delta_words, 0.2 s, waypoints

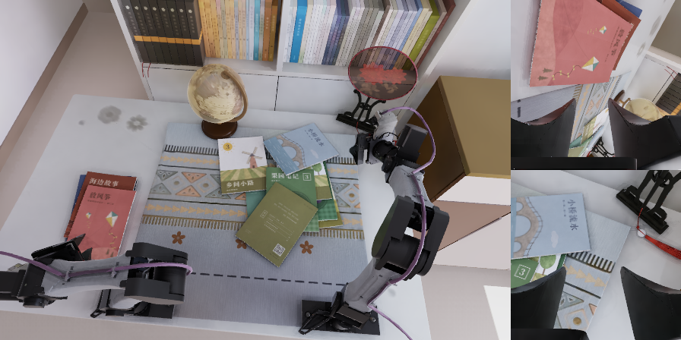R 355 822 565, -29 48 83, 95 1 33, 70. L -442 835 247, -26 69 67, -26 -72 64, 41. Camera 966, 2 87 50, 100 -2 0

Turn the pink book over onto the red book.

R down 1 tipnear 1 open 1 L down 2 near 1 tipnear 1 open 1
